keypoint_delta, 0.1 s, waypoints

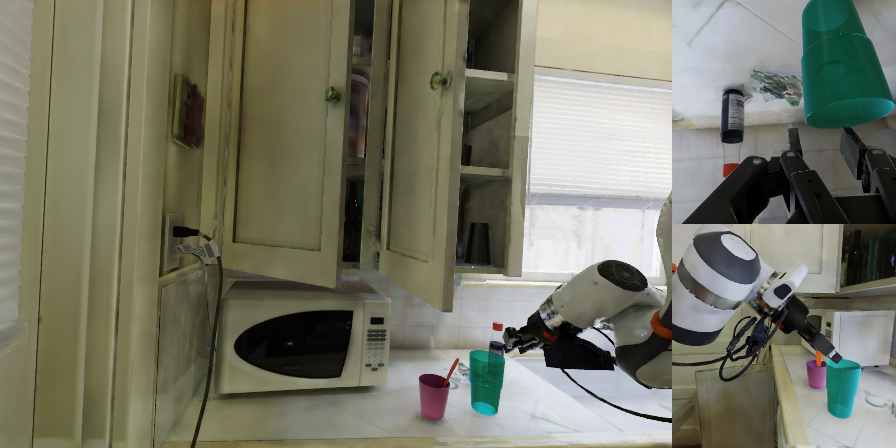R 466 292 813, -11 67 73, -99 -5 -11, 33. Camera 476, 0 0 100, 100 -5 0

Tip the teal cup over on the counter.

R497518517503501501494500500
